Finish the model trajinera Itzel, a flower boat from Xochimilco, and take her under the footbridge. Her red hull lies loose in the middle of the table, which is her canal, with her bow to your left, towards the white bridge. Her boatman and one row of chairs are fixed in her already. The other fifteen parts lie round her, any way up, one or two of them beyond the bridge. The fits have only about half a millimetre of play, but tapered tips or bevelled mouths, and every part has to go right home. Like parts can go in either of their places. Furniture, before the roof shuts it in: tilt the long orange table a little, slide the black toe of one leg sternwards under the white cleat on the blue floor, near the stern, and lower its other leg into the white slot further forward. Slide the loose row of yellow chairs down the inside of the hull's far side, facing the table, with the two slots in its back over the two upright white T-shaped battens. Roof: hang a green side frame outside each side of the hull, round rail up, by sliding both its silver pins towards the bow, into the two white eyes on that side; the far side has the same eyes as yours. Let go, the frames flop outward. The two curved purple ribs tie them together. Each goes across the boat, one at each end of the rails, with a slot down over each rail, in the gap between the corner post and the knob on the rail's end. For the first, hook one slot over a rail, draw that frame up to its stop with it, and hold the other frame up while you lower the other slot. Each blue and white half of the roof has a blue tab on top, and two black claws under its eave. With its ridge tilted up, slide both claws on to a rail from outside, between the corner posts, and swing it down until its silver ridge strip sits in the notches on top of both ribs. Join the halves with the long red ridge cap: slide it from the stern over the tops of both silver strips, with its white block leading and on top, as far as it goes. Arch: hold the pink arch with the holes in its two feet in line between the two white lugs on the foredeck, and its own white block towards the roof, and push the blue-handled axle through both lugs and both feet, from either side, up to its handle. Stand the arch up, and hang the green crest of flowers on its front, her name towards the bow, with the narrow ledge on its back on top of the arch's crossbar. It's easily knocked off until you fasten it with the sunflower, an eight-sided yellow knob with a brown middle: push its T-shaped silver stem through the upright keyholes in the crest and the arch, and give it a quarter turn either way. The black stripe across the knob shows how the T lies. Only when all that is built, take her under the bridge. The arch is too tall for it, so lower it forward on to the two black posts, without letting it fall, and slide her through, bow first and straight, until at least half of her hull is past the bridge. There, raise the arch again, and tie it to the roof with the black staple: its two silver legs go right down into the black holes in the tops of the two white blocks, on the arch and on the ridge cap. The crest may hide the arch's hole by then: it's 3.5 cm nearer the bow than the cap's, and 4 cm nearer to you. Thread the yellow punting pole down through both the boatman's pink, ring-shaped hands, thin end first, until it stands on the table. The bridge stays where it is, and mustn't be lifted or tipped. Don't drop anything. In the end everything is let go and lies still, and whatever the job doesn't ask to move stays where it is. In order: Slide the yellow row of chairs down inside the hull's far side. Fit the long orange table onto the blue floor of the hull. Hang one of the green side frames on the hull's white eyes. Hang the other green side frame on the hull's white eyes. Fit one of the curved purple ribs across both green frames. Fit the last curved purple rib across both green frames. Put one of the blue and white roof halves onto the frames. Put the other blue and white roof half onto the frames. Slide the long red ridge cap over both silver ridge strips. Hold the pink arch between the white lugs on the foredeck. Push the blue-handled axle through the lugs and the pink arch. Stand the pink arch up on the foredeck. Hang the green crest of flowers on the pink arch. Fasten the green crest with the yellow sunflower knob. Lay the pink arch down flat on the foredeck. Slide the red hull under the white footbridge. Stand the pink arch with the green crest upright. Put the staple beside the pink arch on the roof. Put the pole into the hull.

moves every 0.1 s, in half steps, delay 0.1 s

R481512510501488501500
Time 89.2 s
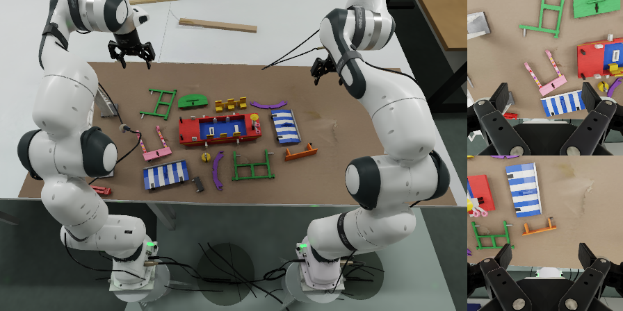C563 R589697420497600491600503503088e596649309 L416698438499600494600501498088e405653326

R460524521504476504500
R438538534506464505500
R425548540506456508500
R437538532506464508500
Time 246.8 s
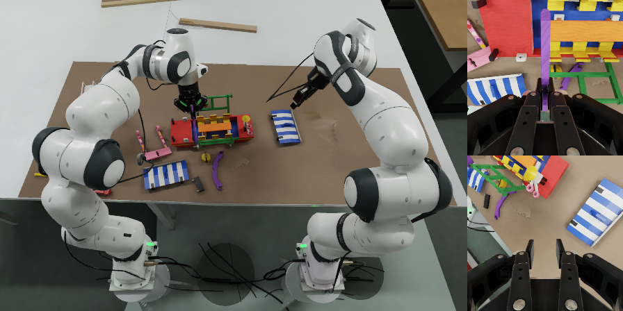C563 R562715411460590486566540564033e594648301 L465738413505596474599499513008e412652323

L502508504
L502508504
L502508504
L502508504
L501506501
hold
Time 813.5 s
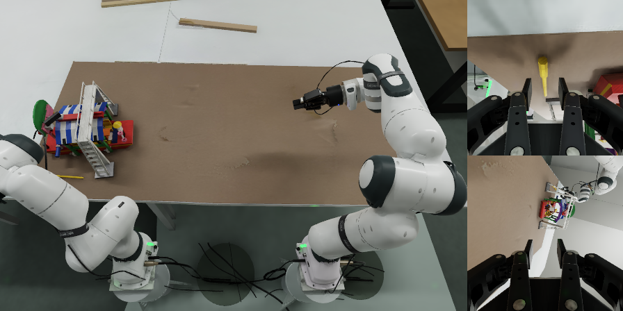C563 R561713411405532495470408477036e604648305 L295774367570571494508499600036e346679326

L501504496
hold
hold
hold
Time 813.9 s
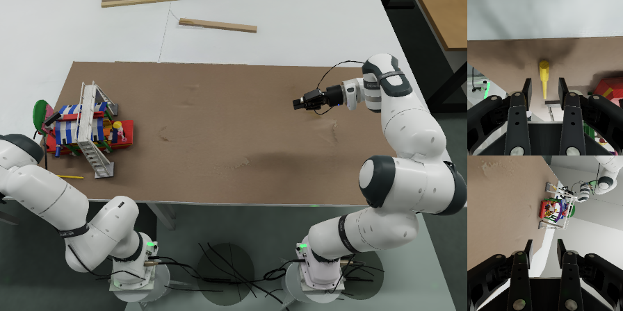C563 R561713411405532495470408477036e604648305 L295775366570572496507499600036e347678326

hold
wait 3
L507510498
L514518499
L515518498
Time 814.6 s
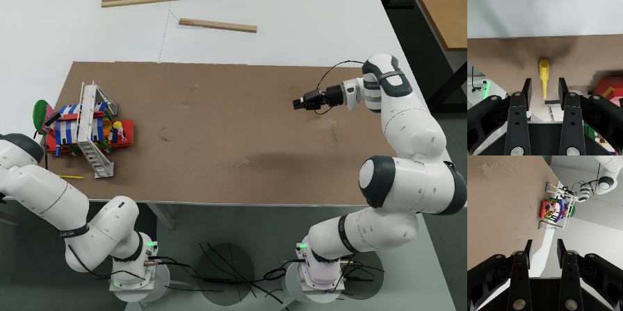C563 R561713411405532495470408477036e604648305 L296775366570572496507499600036e347678326

L518518497
L518514497
L515510498
L514508499
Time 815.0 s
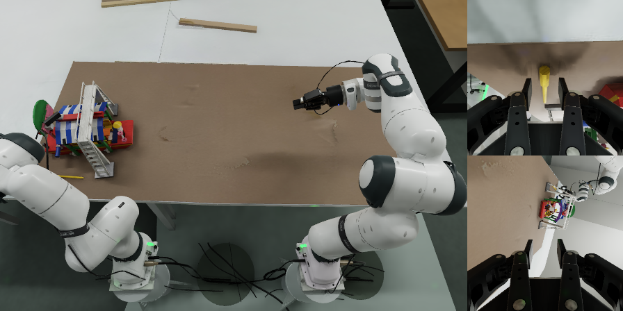C563 R561713411405532495470408477036e604648305 L298778366570572495507500600036e348677326

L514508499
L514508499
L514508499
L513508501
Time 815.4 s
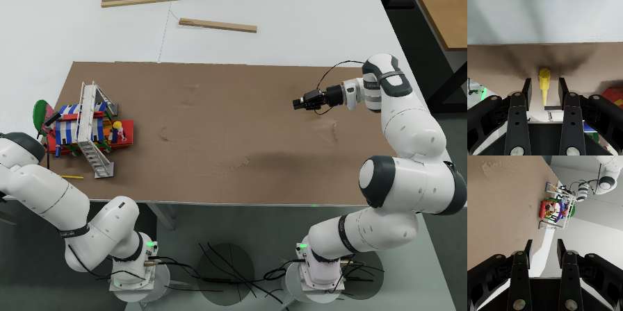C563 R561713411405532495470408477036e604648305 L300780366570572495506500600036e349676326

L508504499
L506500500
hold
hold
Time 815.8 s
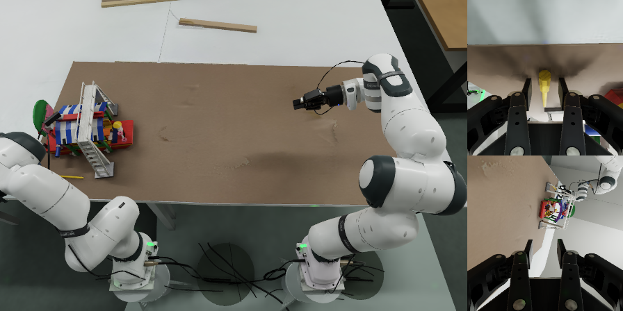C563 R561713411405532495470408477036e604648305 L301781366570572495506501600036e349676326

hold
hold
L500498500503502500464
L500500500503502500464
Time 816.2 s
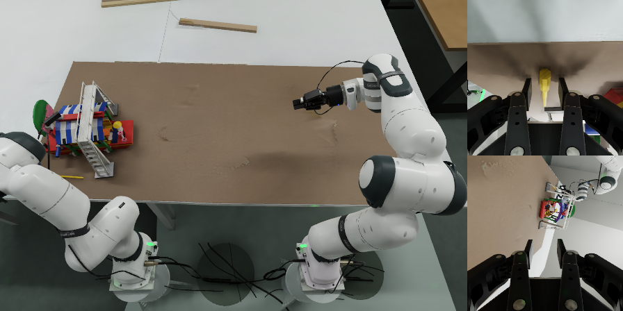C563 R561713411405532495470408477036e604648305 L301781366570572496506500600036e349676326

L500500500503502500464
L500500500501502499479
L500500500501500499489
L500500500500500500489
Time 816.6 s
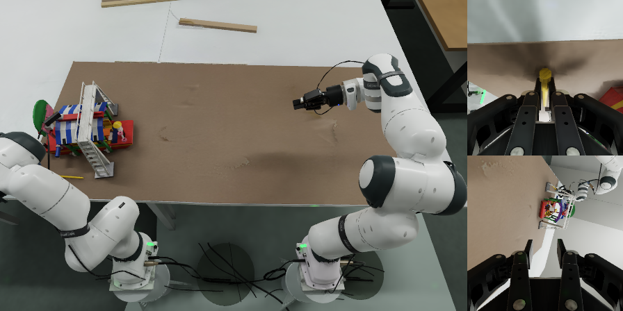C563 R561713411405532495470408477036e604648305 L301781366570572496507499600011e350675326

L500500500500500500489
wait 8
L500486500
L500472500
L505438497497504503490
L512408492495506506490
L525374484489512512490
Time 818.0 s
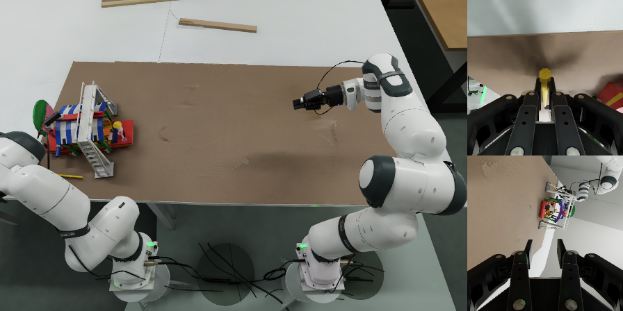C563 R561713411405532495470408477036e604648305 L301777366569572496507498600011e351673325

L535352475486516519490
L545342470480520525490
L552338466480520528490
L553340464481520531490
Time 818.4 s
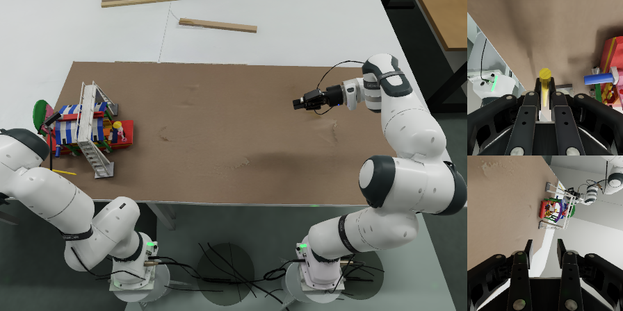C563 R561713411405532495470408477036e604648305 L304756366561578489516502599011e361664321

L553346461482518532490
L551348460484518534490
L551350460486518533490
L555352465488518535490
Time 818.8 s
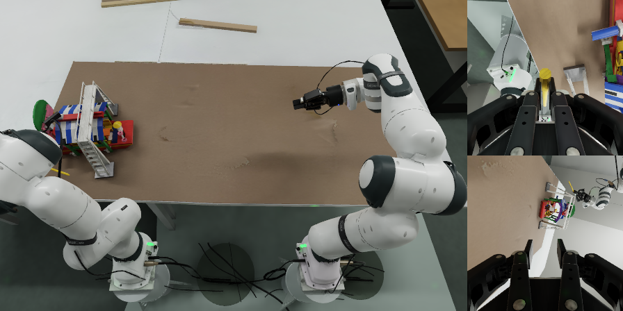C563 R561713411405532495470408477036e604648305 L311732362546586479526510596011e377654313

L558354471490518539490
L567358479493518542490
L574362486494520543490
L586372496498520544490
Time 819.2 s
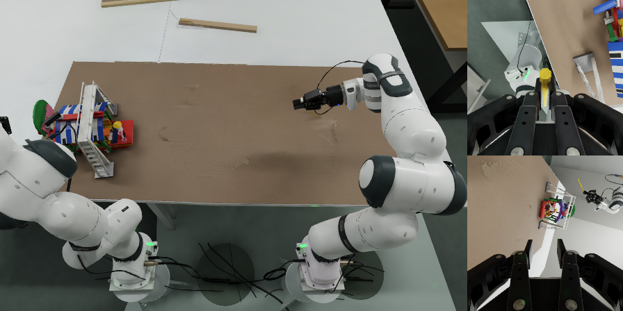C563 R561713411405532495470408477036e604648305 L319710360527593474534516593011e391648303

L595382504500520545490
L594410511504516541490
L586434515505512537490
L573454520505510534490
